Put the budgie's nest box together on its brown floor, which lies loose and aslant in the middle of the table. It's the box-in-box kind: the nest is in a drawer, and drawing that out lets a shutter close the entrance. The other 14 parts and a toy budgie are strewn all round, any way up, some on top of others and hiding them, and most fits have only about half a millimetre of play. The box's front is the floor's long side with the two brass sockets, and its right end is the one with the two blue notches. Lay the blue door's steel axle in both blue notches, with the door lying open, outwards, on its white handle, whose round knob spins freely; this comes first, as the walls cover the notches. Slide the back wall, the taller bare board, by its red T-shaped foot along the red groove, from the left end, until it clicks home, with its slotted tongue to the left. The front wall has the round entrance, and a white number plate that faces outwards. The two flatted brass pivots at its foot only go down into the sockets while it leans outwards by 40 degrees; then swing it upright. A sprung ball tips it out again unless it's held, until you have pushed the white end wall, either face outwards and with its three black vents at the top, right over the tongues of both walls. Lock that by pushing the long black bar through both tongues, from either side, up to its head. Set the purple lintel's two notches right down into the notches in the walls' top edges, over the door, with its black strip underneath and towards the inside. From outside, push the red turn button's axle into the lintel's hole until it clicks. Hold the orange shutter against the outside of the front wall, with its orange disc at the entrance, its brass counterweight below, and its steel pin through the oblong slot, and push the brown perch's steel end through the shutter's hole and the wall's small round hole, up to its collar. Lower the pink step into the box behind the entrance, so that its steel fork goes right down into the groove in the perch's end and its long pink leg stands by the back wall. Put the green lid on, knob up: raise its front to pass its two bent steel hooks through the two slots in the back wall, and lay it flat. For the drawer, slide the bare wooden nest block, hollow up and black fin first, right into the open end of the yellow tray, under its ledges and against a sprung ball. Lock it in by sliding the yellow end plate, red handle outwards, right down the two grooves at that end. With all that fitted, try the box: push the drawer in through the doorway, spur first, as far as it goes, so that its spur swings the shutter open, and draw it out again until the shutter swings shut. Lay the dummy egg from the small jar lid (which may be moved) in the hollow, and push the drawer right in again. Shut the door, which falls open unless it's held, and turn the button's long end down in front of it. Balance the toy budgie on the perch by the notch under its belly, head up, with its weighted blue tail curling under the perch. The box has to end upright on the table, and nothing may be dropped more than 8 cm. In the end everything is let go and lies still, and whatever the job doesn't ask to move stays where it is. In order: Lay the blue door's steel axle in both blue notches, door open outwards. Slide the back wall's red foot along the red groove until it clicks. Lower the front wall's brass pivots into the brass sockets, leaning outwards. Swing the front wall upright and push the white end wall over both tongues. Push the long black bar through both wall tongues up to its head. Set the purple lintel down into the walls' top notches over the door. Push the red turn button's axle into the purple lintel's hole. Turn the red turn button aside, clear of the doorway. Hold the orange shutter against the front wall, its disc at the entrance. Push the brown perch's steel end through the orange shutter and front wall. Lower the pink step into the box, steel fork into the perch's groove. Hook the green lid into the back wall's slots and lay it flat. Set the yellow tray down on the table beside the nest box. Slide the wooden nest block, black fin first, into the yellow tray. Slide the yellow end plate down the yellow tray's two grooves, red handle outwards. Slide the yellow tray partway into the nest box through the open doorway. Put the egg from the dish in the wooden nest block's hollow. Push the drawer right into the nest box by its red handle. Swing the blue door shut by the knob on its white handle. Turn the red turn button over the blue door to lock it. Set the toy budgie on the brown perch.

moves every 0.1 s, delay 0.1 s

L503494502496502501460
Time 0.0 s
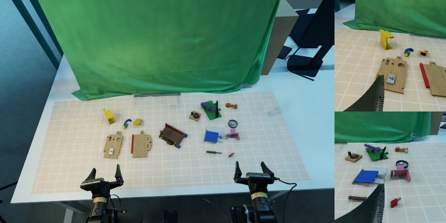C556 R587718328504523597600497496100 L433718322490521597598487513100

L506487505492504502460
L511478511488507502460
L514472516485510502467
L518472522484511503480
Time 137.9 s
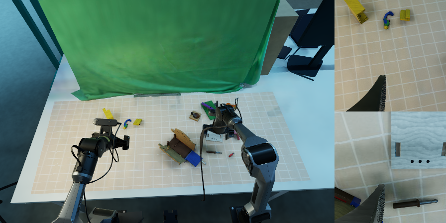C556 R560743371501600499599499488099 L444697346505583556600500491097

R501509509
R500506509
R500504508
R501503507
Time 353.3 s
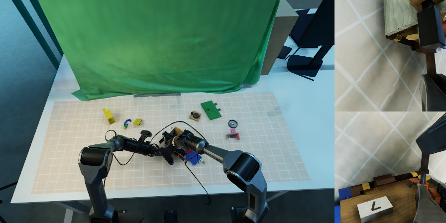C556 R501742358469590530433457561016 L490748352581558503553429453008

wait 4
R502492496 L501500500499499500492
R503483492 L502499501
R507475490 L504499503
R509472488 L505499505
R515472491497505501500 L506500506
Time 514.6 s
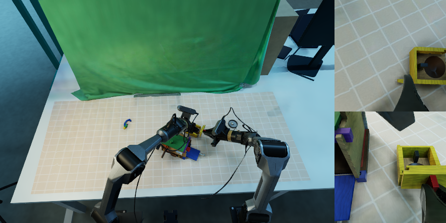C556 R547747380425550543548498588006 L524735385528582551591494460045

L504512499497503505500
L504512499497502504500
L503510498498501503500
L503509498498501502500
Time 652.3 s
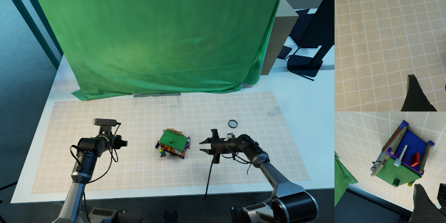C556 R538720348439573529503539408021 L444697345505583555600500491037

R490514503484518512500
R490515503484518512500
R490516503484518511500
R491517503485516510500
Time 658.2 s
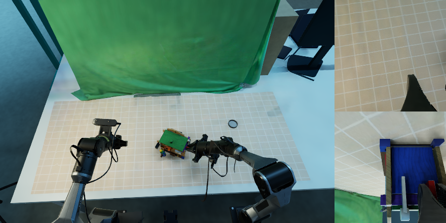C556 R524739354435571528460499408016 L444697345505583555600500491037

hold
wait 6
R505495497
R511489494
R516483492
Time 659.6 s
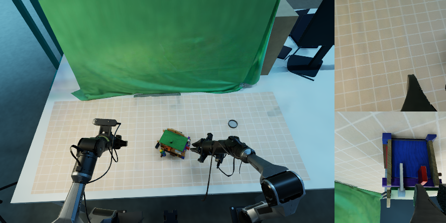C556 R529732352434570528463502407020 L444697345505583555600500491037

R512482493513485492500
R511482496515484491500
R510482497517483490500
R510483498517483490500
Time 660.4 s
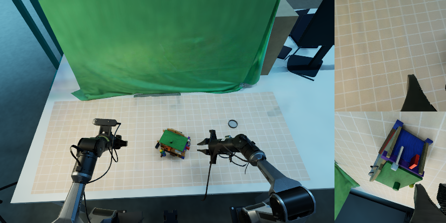C556 R535722348438574526500534406020 L444697345505583555600500491037

R512486499517484488500
R512486500516484488500
R512487501516484487500
R513487501516484487500
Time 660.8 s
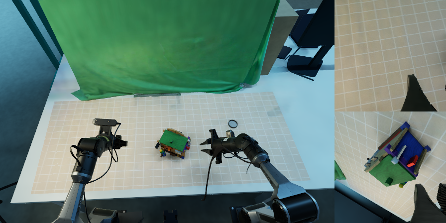C556 R538719347441576527519546413020 L444697345505583555600500491037

R513487501516484486500
R514486501516483486500
R514486502516483486500
R514486502516484486500
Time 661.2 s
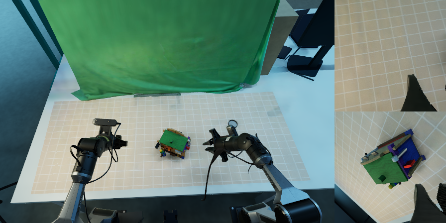C556 R542716347447580529541554426020 L444697345505583555600500491037

R515486502515484486500
R515486503515484485500
R516485502515484485500
R516485503515484484500
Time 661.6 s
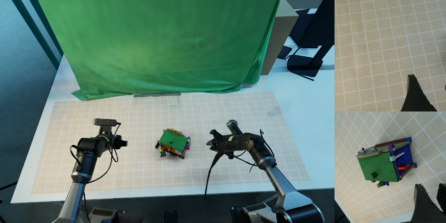C556 R546713346453582531561556444020 L444697345505583555600500491037

R516485503515485484500
R517484503515485484500
R517484503514485484500
R517483503514484483500
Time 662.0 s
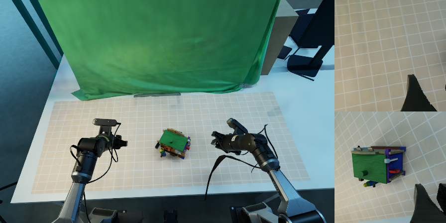C556 R551709346461584537579551466020 L444697345505583555600500491037

R517483503514484483500
R518482503514485482500
R518482503513485482500
R518481503513485482500
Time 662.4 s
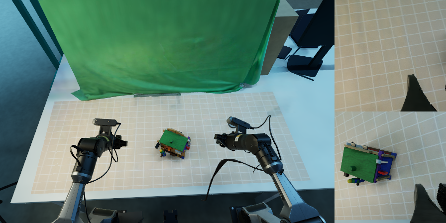C556 R556705347469585542591539487020 L444697345505583555600500491037

R518481503512485481500
R518480503512485481500
R519479503512486481500
R517479502511487482500
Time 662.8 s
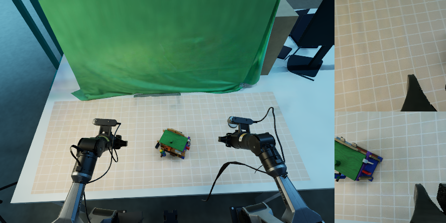C556 R562700347479585548598521506020 L444697345505583555600500491037

R516480502510488484500
R513483502508490486500
R510485502507491488500
R506489502506495492500
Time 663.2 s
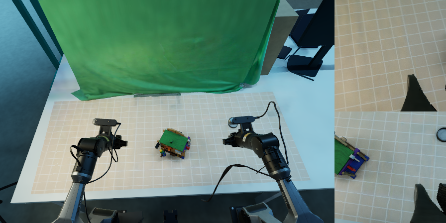C556 R567696347487584553598504519020 L444697345505583555600500491037

R503491502505497496500
R501493502504498499500
R500494502503499500500
R499494502503499500500
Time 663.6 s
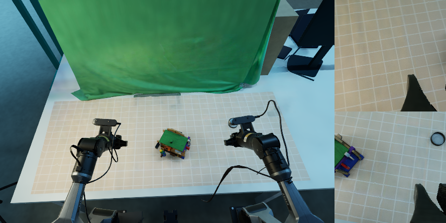C556 R568695347489583554598499522020 L444697345505583555600500491037

R499495502
R499495502
R500496503
R500497503
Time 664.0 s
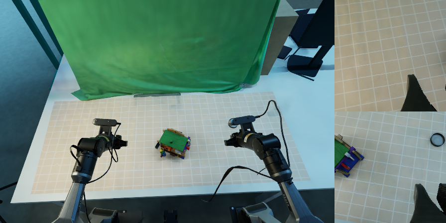C556 R568695347489583555597499522020 L444697345505583555600500491037

R499497502
R499498501
hold
hold
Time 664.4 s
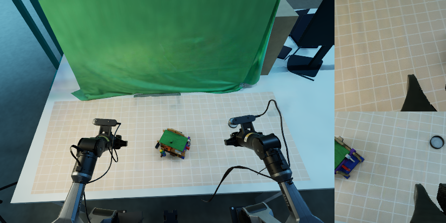C556 R568694348488582556597498523020 L444697345505583555600500491037

hold
hold
hold
hold
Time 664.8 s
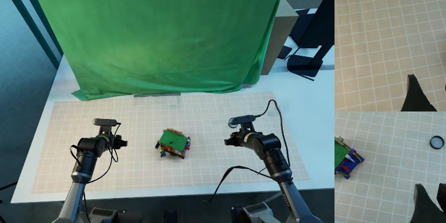C556 R568694348488582556597498523020 L444697345505583555600500491037

hold
hold
hold
hold
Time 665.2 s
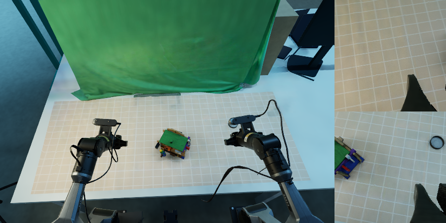C556 R568694348488582556597498523020 L444697345505583555600500491037

hold
hold
hold
hold
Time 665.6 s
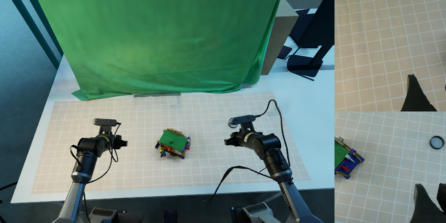C556 R568694348488582556597498523020 L444697345505583555600500491037

done
